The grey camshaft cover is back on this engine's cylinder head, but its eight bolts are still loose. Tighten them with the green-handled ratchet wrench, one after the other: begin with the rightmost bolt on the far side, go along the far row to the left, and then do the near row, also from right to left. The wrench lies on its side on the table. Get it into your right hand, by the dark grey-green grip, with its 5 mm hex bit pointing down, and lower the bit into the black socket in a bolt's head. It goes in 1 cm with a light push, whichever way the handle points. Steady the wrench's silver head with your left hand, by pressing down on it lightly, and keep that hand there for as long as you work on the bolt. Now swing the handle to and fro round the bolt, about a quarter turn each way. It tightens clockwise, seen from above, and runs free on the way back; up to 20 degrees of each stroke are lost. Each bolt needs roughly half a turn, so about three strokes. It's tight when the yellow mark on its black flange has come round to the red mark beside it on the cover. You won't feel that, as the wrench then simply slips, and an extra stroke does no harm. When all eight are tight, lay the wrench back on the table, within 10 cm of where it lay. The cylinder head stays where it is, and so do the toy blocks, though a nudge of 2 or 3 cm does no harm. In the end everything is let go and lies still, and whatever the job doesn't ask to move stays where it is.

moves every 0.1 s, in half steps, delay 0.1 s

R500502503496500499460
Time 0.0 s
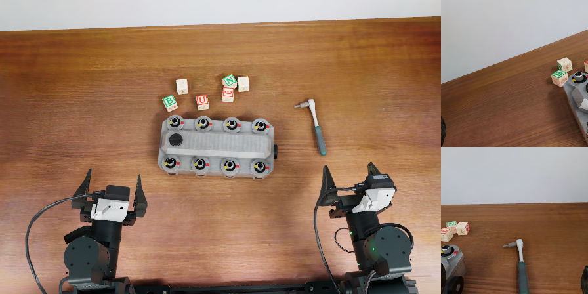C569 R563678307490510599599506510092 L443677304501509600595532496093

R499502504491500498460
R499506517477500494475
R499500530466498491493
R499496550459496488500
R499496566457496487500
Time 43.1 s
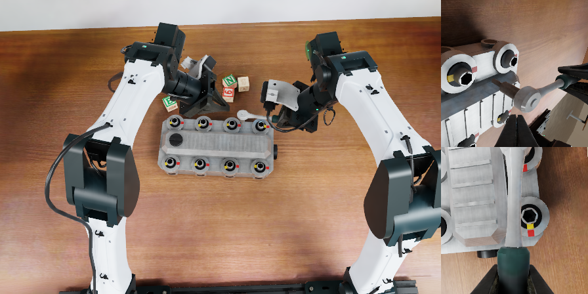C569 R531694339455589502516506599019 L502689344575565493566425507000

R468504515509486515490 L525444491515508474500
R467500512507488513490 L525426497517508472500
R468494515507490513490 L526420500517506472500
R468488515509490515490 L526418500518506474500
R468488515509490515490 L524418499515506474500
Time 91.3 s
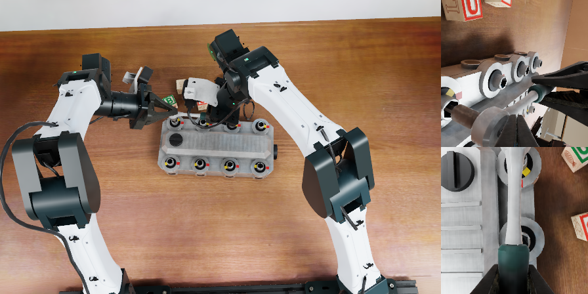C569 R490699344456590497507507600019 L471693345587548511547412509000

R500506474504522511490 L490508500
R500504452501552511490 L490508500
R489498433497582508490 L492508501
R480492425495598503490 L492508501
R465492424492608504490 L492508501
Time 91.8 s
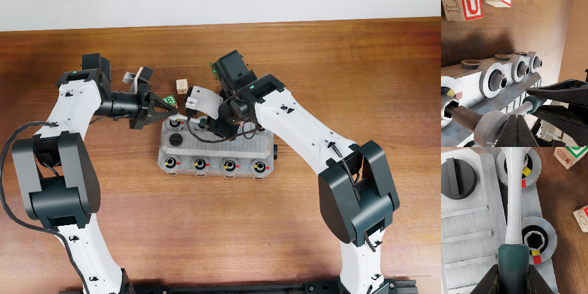C569 R489700336455587517537501593019 L471693345587548511547412509000

R457494428493612505490 L492506501
R447496438494614508490 L492506501
R439498445495614509490 L492506501
R437498463494608511490 L492506501
R435498476494602511490 L492504501
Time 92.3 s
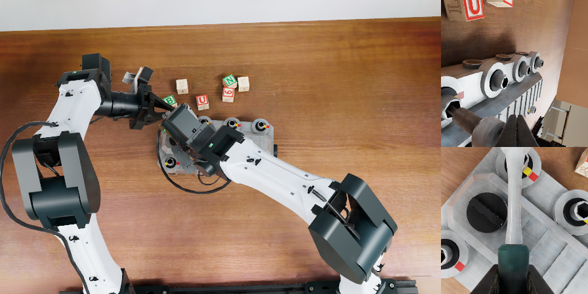C569 R478699325481588544589496546019 L471694345587549511548413509000

R449498490496578515490 L493504499
R464500497499556514490 L493504499
R483500499497532513490 L493504499
R493500502498518509490 L493504499
R499500502496508505490 L493504499
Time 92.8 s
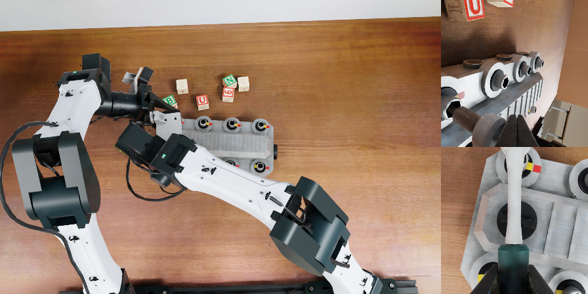C569 R471699323493588548599500514019 L471694345587549511548413509000

R500498503498504503490 L493504499
L492504501
L492504501
L493504499
L493504499
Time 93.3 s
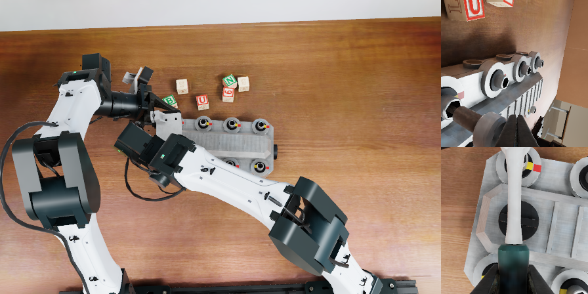C569 R471699323493588547599501512019 L471694345587549511548413509000

L493504499
L493504499
R504498498499494502490 L492494501
R508498499499488502490 L490482500
R529496502500464500490 L488450503
R546492506500442500490 L483418505
R559468516498422499490 L484388513510498500500
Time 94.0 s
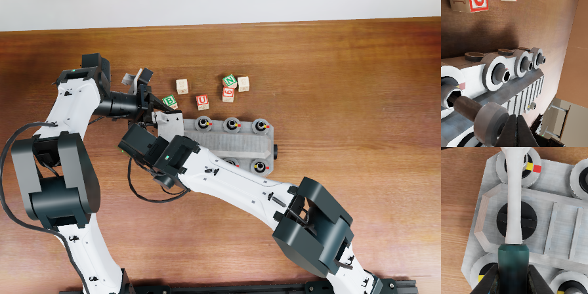C569 R473700323487587547598503521019 L469693343584554507552416516000

R564446520501412496490 L491362521519500492500
R562432528504406495490 L504362524524500486500
R558422536508404499490 L513376523526502483500
R557438535512402501490 L538402504522504482500
R545450527511396506490 L560414491522504482500
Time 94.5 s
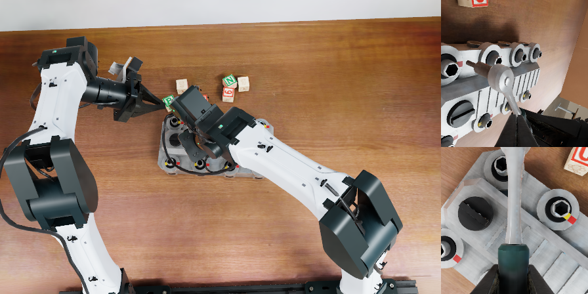C569 R488694331471591530578504562019 L466683344581559506557420517000

R558450505511390511490 L601420465519508482500
R576450491515388517490 L637414440516512482500
R601454475518394516490 L657406423512514481500
R613456459519398515490 L657408417508514481500
R615466435519418515490 L651416415502512481500
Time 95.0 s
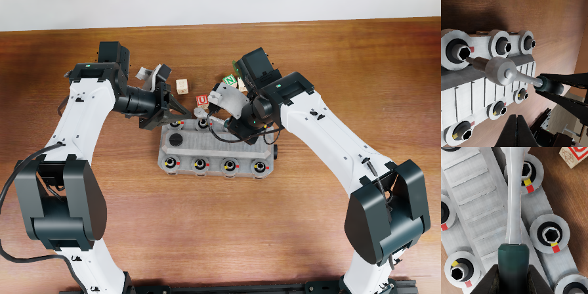C569 R511691332461592507537508593019 L486683335579561504561421506000

R612474425520436516490 L646424414499510482500
R614476414519456515490 L646426411496512482500
R616474414519466515490 L643424409495512483500
R594482429517474514490 L620432422496510482500
R573494443517476514490 L597442431496508482500
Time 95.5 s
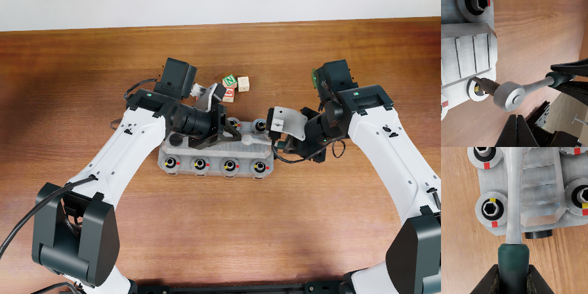C569 R541689318457590505519504598019 L515683321577564498564423500000

R531514461513478513490 L560462450495506481500
R507528472509480512490 L537476463496506479500
R488526480507482513490 L526470470499508479500
R486516489507486513490 L525462471499510479500
R486508489506490512490 L527448473500512477500
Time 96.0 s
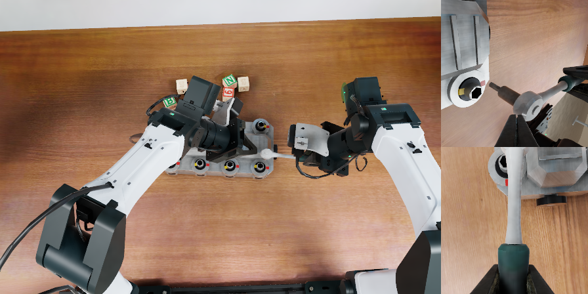C569 R545693315456590504513502599019 L517689319576565499565424503000

R487504490506492512490 L528444474500512477500
R487502490506492512490 L528440474500512477500
R486500489506492512490 L528440474500512477500
R487498490506492512490 L528440474500512477500
R487498490506492512490 L528440474500512477500
